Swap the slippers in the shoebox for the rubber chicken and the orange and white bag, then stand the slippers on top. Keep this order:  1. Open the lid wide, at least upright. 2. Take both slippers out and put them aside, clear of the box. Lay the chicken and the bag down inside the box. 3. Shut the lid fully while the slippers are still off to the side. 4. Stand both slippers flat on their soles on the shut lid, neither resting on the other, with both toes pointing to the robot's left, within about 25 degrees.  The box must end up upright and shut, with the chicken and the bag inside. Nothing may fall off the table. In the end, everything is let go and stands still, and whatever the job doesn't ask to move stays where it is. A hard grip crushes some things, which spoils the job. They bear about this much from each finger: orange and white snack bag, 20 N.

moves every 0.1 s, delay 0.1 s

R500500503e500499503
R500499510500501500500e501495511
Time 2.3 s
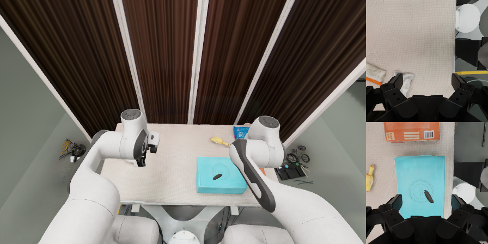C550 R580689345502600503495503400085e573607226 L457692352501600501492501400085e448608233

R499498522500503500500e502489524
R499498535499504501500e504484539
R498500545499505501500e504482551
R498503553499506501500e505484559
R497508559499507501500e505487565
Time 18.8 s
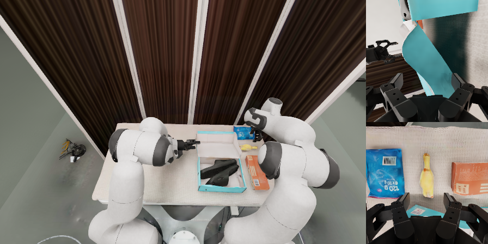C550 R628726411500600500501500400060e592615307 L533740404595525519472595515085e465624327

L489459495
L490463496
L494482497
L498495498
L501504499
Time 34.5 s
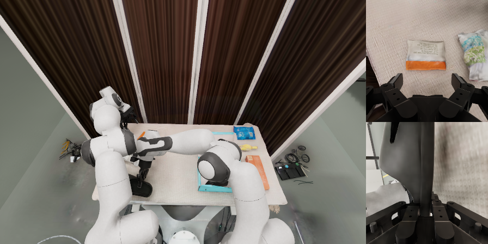C550 R443749335479567428519574564011e541642325 L417738437541588477453500412085e428650342

R498516501
R499506501
R499498502500500500540
R500499501500500500540
R500502500500501500540
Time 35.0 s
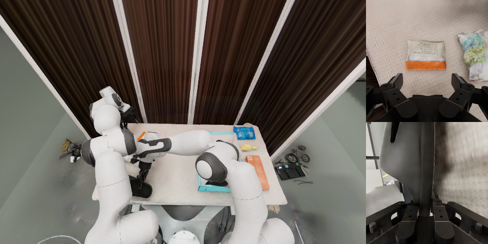C550 R442754336479567428518575564018e540645326 L417738437541588477453500412085e428650342

R500502500500501500537
R500502500500500500528
R500500500500500500519
R503497513500500500510
R508494524
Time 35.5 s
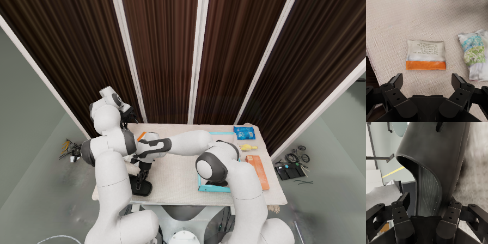C550 R442754336479567429519574564059e540646326 L417738437541588477453500412085e428650342

R510487530500500499490
R508482525500500499490
R503468514500499500493
R502456508
R503455505
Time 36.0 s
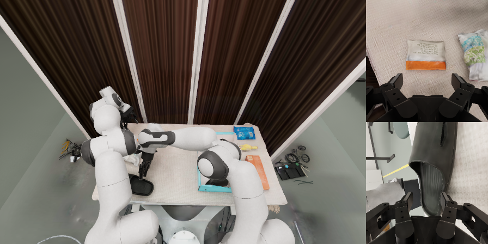C550 R445744347479567429519574564049e542646327 L417738437541588477453500412085e428650342

R503463504
R501485500
R500497499
R500502499
hold
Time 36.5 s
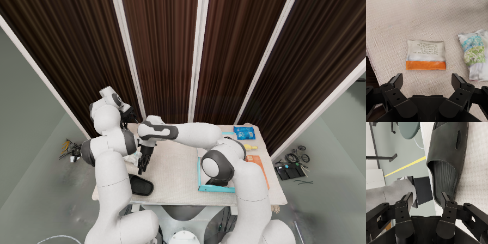C550 R446731349479567428518575564049e545640325 L417738437541588477453500412085e428650342

hold
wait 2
R502501502501501498500e501498499
R509502506501504495500e503494498
R519503511503507492500e507488495
R530504516504510488500e511482493
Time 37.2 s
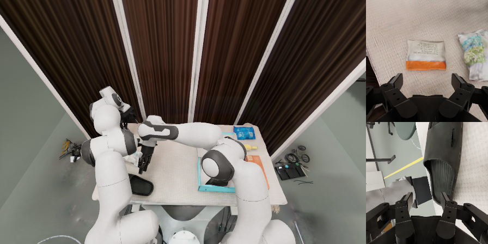C550 R448732351479568430525573564049e545639325 L417738437541588477453500412085e428650342

R539504520506514485500e515478490
R547504524507517482500e516475488
R556504527507521480500e518472484
R565502527507524479500e519471481
R572501527508526479500e521469477
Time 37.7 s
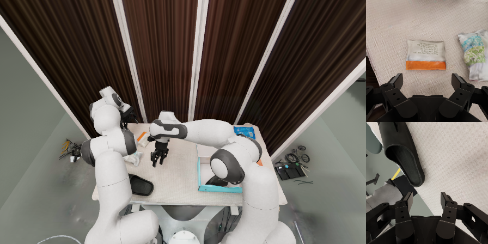C550 R471734364483581444565552556049e553627319 L417738437541588477453500412085e428650342

R580499524509529478500e522468472
R584496521509531478500e521469468
R588493516509533480500e521470465
R589491510509535481500e520472462
R590490504509535483500e519475459
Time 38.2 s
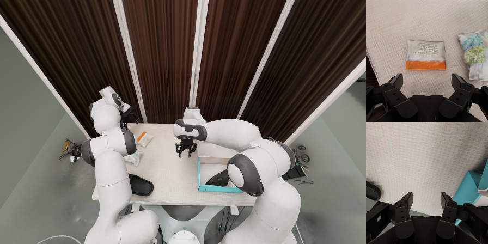C550 R514731376490593465599514510049e564612304 L417738437541588477453500412085e428650342

R587490497508535484500e516478458
R582490490508535486500e514481457
R576491485508534488500e512484456
R568492480508532490500e510487457
R560494478507530492500e507490459
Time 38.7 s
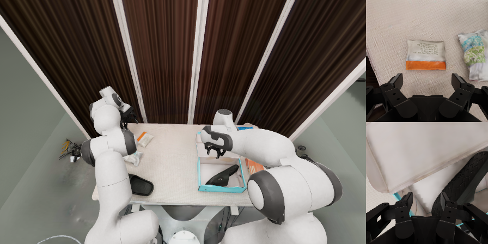C550 R554726375497598482588493452049e572602285 L417738437541588477453500412085e428650342

R551495477506527494500e506493463
R542497477506523495500e504496467
R534498479505520496500e503497471
R526499482504516497500e502499476
R518500487502511498500e501499484
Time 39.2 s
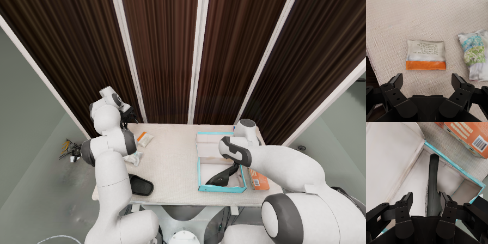C550 R581723363501600494551494414049e575599266 L417738437541588477453500412085e428650342

R510500493501506499500e500500491
R503501497e500500497
hold
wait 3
R500512501
R500524503
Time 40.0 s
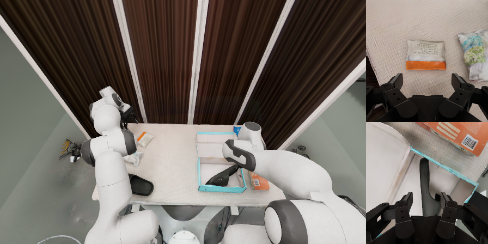C550 R584724360502600495544495410049e575599263 L417738437541588477453500412085e428650342

R500534504
R500533505500499500500
R500529503
R501529502
R501529500
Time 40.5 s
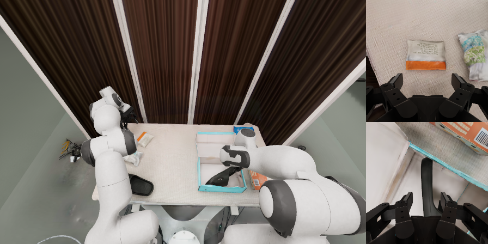C550 R584739362502600495545495411049e576600275 L417738437541588477453500412085e428650342

R501528500
R501523500
R501520500
R501510501
R501503501
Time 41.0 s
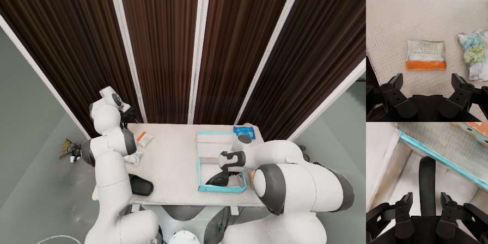C550 R584750361502600495545495411049e577603286 L417738437541588477453500412085e428650342

R501499501500500499460
R501499500500500499460
R501500499500500500460
R500500499500500500464
R500500500500500500474
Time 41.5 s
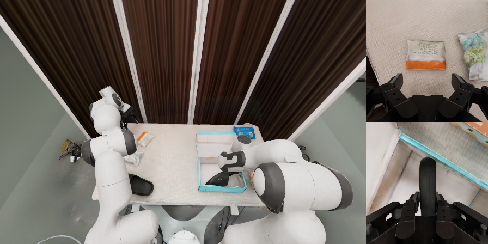C550 R584751362503600495545495411026e577603287 L417738437541588477453500412085e428650342

R500499500500500500483
R500500500500500500488
R500500500500500500488
R500489500500500500488
R500478500
R500461500
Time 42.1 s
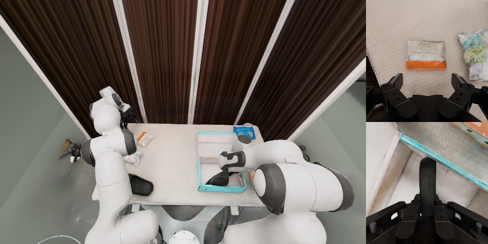C550 R584750361502600495545495411012e577603286 L417738437541588477453500412085e428650342

R499455499
R499450499
R499449500
R499455500
R499463500
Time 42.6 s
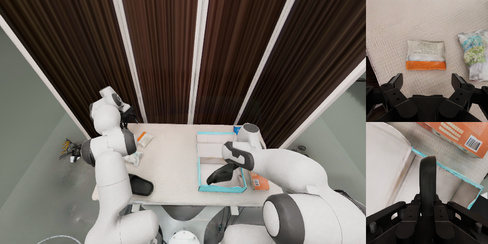C550 R585724362503600496545495411012e575599265 L417738437541588477453500412085e428650342

R499483500
R499496500
R499503500
R499502501
R499500502
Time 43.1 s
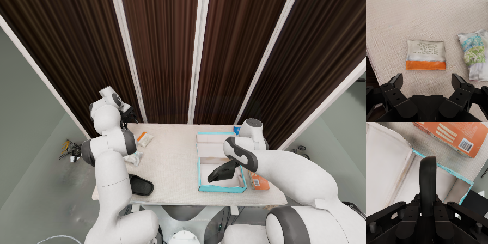C550 R585718361503600495545494411012e575599259 L417738437541588477453500412085e428650342

hold
hold
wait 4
R491490500496504501490
R481479500493507502490
R473475500491508502490
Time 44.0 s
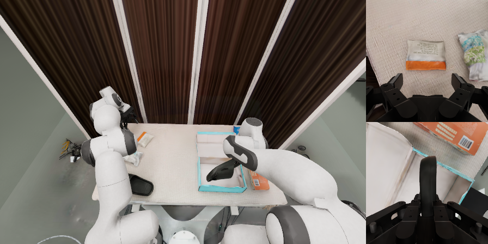C550 R582716361501600492542492409012e575599260 L417738437541588477453500412085e428650342

R472480500491508502490
R471492498491509501490
R468495501491508501490
R466498500491508500490
R467499499491508501490
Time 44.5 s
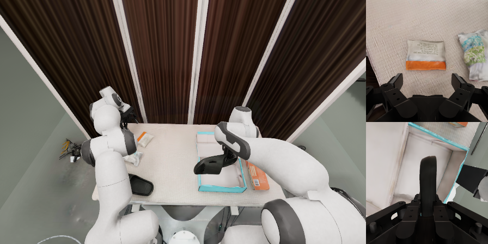C550 R566709361496597477528479406012e573599266 L417738437541588477453500412085e428650342

R469502500492508500490
R468503500492508500490
R467504500491507500490
R467505500491507500490
R469505500491507499490
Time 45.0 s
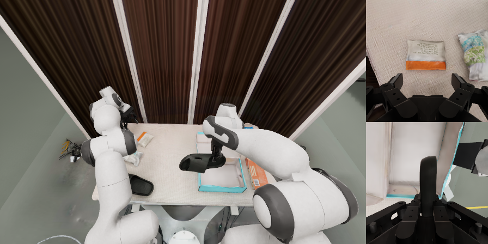C550 R549711361491593463516465408012e572600277 L417738437541588477453500412085e428650342

R469506500491507499490
R469507500491508499490
R469508501491508499490
R469509500491507499490
R468509500491506498490
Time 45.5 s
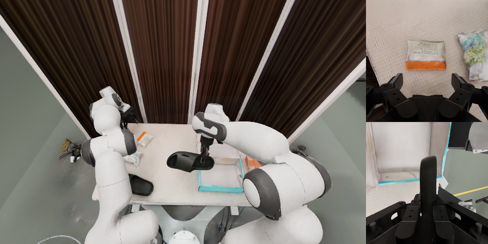C550 R532715360486586450503450413012e569604290 L417738437541588477453500412085e428650342

R469510500491506498490
R470510500491507498490
R471511500490507498490
R471511500490506498490
R470513501490506497490
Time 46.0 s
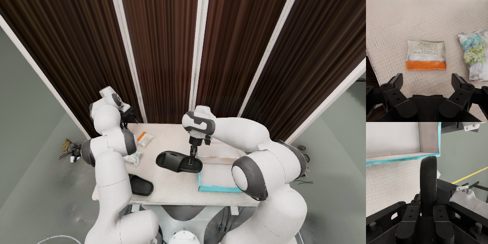C550 R516721360482577439492437423012e565611303 L417738437541588477453500412085e428650342

R471514501491506497490
R472514500491505497490
R473515500491505497490
R473517501494503498490
R474518502
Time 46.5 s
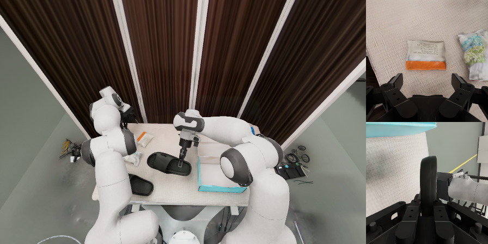C550 R501730360479567429482426435012e560621315 L417738437541588477453500412085e428650342

R477521501
R479523500
R483527501
R486529501
R491525501
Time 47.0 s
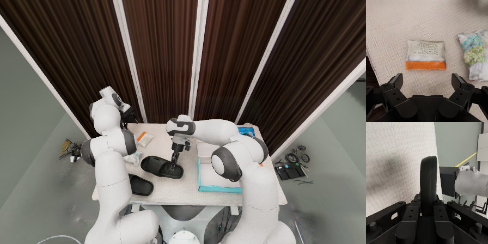C550 R490743360479567428481426436012e555630322 L417738437541588477453500412085e428650342

R495523501
R498519501
R500519501
R501511500
R501503501
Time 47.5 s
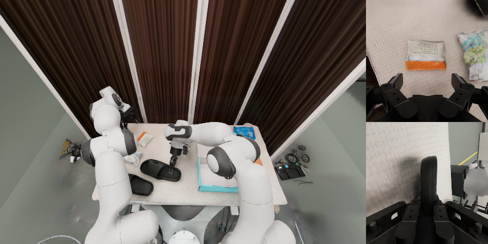C550 R488754360479566428481425436012e553636326 L417738437541588477453500412085e428650342

R501498501500500500540
R501499501500500500540
R501499500500500499540
R501499500500500499537
R501499500500500500527
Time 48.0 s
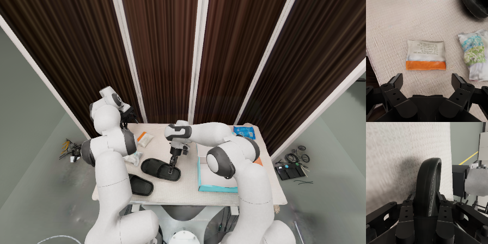C550 R488754360479567429481425436032e552637327 L417738437541588477453500412085e428650342

R501499500500500500518
R504497512500500500509
R508494524
R509487530500500500505
R508482525499500500505
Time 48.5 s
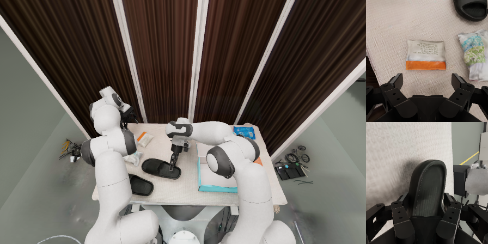C550 R489753365479567429481426436059e553638328 L417738437541588477453500412085e428650342

R503468514
R501457509
R501456505
R501464504
R500486502
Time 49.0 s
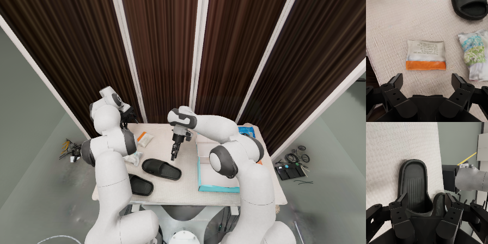C550 R492734373479567429481426436064e555635326 L417738437541588477453500412085e428650342

hold
R499503500
hold
hold
hold
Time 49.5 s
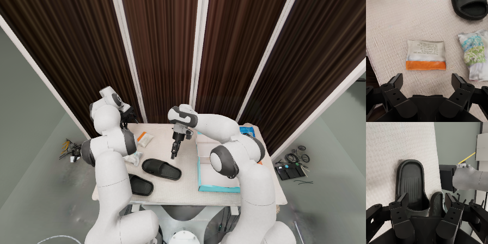C550 R492731373479567428481425436064e555634326 L417738437541588477453500412085e428650342

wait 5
R512493503503499500500
R523486506507498500500
R533481507509498500500
R532482505508498500500
R530490505507497499500
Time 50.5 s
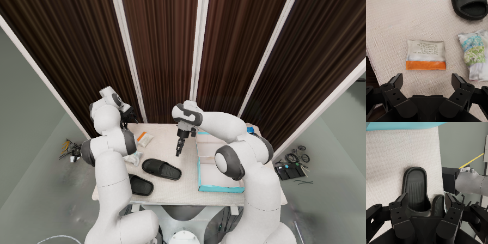C550 R501726376480573434482431429064e559627321 L417738437541588477453500412085e428650342

R531493507507497499500
R532493508507497500500
R534494507507497500500
R534496507507497499500
R533497507508497499500
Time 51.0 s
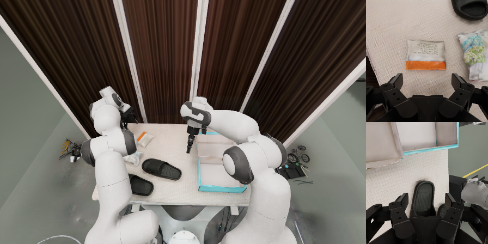C550 R517722381483580443485441421064e564620315 L417738437541588477453500412085e428650342

R532497507508497500500
R534497507507498500500
R534498507507498499500
R533498507507497499500
R532498506507496499500
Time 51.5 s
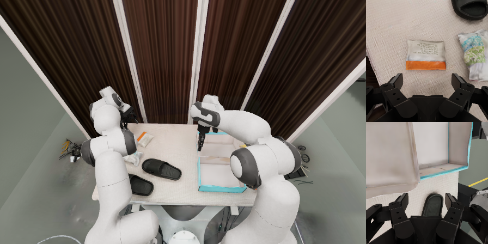C550 R534720386486587453488452413064e568615309 L417738437541588477453500412085e428650342

R533499507507497499500
R534499508507497499500
R534499507507497499500
R533499507507497499500
R533500507507497499500
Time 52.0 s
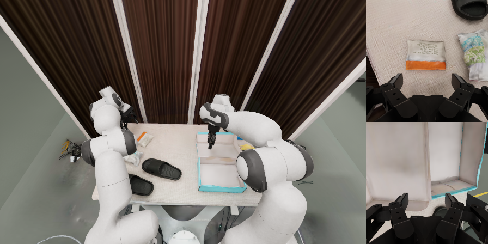C550 R550720390489593464492463407064e572611305 L417738437541588477453500412085e428650342

R533501507507497498500
R533500507507497498500
R532500507507497499500
R533500507506497499500
R534502507507496498500
